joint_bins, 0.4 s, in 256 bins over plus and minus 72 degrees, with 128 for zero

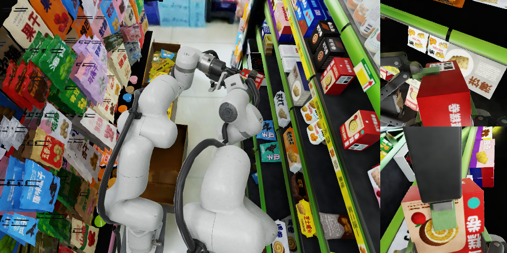R joints -40 -41 33 -150 -29 175 -35, 543 -269 -150, 80 -42 -42, 37 -20 91, 73. L joints -13 36 -6 -71 -83 81 -97, 563 -242 -154, -47 -88 -1, 79 -42 -44, 50. Camera -170 -12 615, 52 1 -85, 4 -100 1

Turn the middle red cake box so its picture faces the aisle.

129 128 127 128 128 127 127 94 132 131 129 133 129 123 126 209
